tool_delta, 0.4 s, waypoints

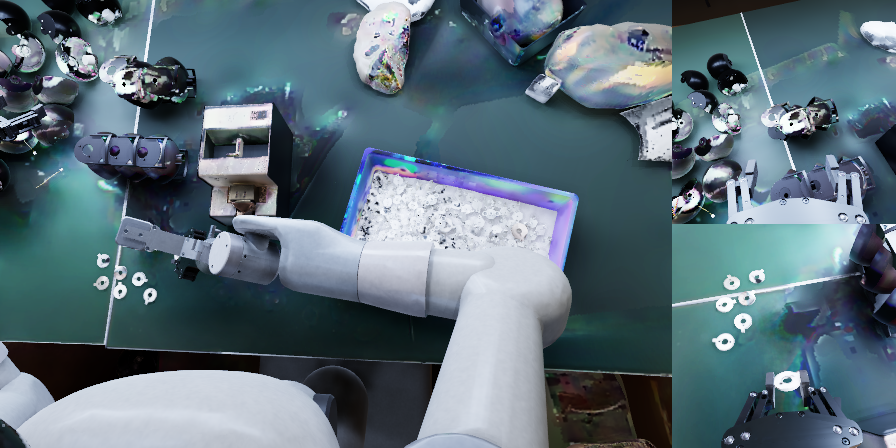R -410 777 140, -73 66 16, 20 -2 98, 26. L -599 577 341, 23 57 79, 96 1 -29, 71. Camera 845, -15 96 23, 99 16 0

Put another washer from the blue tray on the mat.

R531502587500512502494 L500500500500500500500
